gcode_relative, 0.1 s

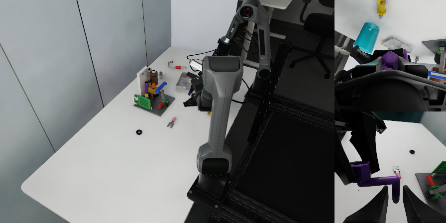R 250 -80 111, 17 85 -51, 98 -11 15, 23. L 203 -53 142, 41 -74 -53, 71 63 -32, 27. Camera -106 758 851, 37 -63 -69, -86 -51 0

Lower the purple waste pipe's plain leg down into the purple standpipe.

T1 G91 G1 X-1.3 Y-6.4 Z4.3 A0.0 B0.0 C0.0 S23.0
T2 G91 G1 X-1.0 Y0.0 Z-1.0 A0.0 B0.0 C0.0 S0.0
